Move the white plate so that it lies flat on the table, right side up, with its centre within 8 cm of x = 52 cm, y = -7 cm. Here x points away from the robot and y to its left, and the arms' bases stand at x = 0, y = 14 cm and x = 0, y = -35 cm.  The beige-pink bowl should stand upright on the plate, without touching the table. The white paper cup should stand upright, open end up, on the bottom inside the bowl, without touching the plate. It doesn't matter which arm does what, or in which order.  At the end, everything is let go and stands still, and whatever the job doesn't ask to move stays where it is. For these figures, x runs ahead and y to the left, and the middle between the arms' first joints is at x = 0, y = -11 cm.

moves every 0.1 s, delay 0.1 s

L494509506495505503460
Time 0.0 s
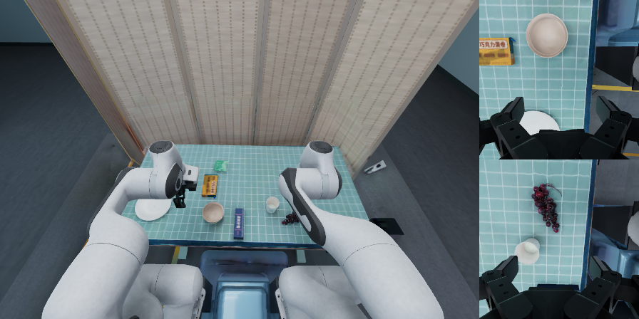C551 R563692351501600498500498400085e563606234 L441692353501600500499500400085e438606236

L488519512491511506460
L482528518486516509460
L479534523483519511460
L478537528481520512468
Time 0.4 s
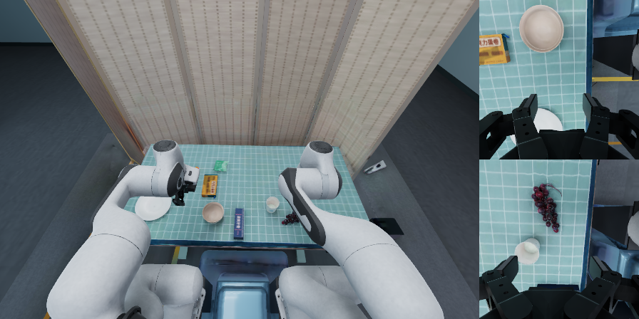C551 R563692351501600498500498400085e563606234 L437697354493600494488493401045e438604243

L478538530480520512477
L478538531480520511486
L478537530480520511500
L477536528481520511500
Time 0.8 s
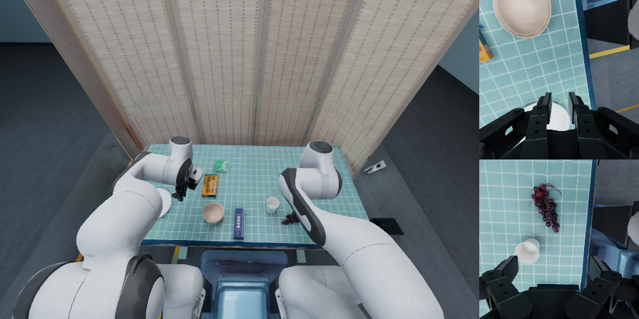C551 R563692351501600498500498400085e563606234 L431707362478596480472474408022e439599263

L477534526481519511500
L477533525480519511500
L476532524480519511500
L476532525480519511500
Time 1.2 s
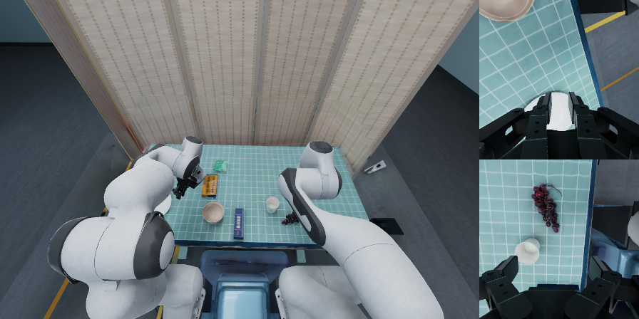C551 R563692351501600498500498400085e563606234 L425716368463588471459457420022e440599283

L477533525481519511500
L477534525481519512500
L478534525481519512500
L478534526480519512500
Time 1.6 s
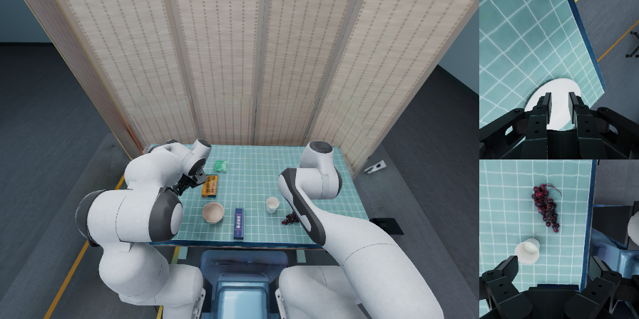C551 R563692351501600498500498400085e563606234 L418725374447578467452440436022e440604300

L478535527480519512500
L477537528481519512500
L477539529482518512500
L482531522485513509500
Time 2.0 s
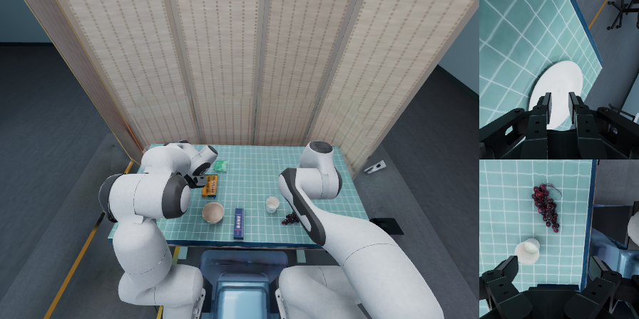C551 R563692351501600498500498400085e563606234 L412735381432566467449426456022e441611315

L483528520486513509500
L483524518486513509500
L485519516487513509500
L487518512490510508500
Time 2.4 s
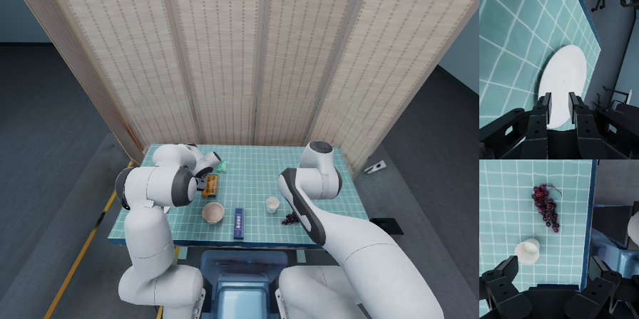C551 R563692351501600498500498400085e563606234 L408743386424557469450418471022e442618325

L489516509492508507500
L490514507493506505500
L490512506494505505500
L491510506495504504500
